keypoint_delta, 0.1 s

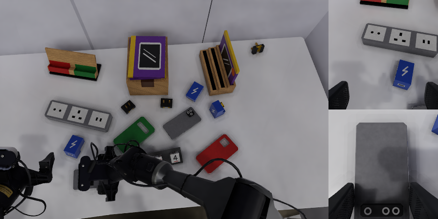R -184 769 97, -50 87 -3, -8 -1 100, 58. L -322 634 127, 2 71 71, 100 0 -3, 79. Camera 799, 0 93 37, 100 0 0

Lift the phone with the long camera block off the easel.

R500502500501500512503501489 L500500500504500500495500500
